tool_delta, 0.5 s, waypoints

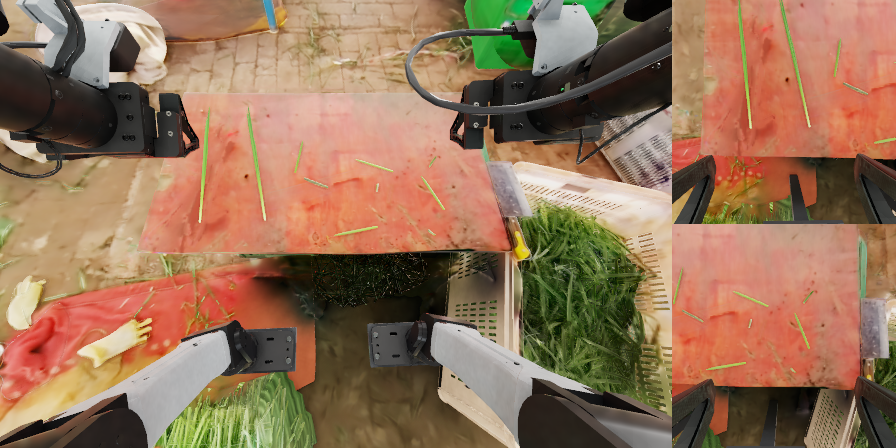R 214 249 236, -2 88 47, 100 -2 7, 98. L -237 261 219, -2 89 45, 100 0 4, 97. Camera 562, 2 93 37, 100 -2 0

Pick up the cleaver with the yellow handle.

R498504503500500500497 L503504490499503501501
